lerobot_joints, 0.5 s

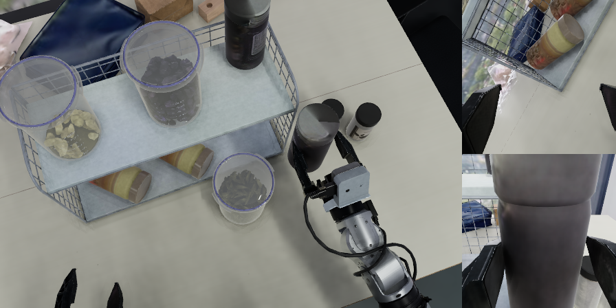R joints -2 -33 -6 -30 36 18 -11, 339 -207 169, 100 3 5, 3 -100 0, 62. L joints 26 34 15 -35 16 -7 -22, 246 187 117, 92 -32 -21, -35 -49 -80, 79. Camera 128 7 846, 32 -11 -94, -32 -95 0
{"right_j1.pos": -1.6, "right_j2.pos": -33.4, "right_j3.pos": -5.8, "right_j4.pos": -29.7, "right_j5.pos": 35.8, "right_j6.pos": 17.7, "right_j7.pos": -11.5, "right_grip.pos": 78, "left_j1.pos": 26.3, "left_j2.pos": 33.6, "left_j3.pos": 15.1, "left_j4.pos": -35.4, "left_j5.pos": 16.4, "left_j6.pos": -7.0, "left_j7.pos": -22.1, "left_grip.pos": 99}

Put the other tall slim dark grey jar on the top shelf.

{"right_j1.pos": -29.8, "right_j2.pos": -43.7, "right_j3.pos": -17.2, "right_j4.pos": -46.9, "right_j5.pos": 77.0, "right_j6.pos": 54.8, "right_j7.pos": -42.2, "right_grip.pos": 60, "left_j1.pos": 26.3, "left_j2.pos": 33.6, "left_j3.pos": 15.1, "left_j4.pos": -35.4, "left_j5.pos": 16.4, "left_j6.pos": -7.0, "left_j7.pos": -22.1, "left_grip.pos": 100}
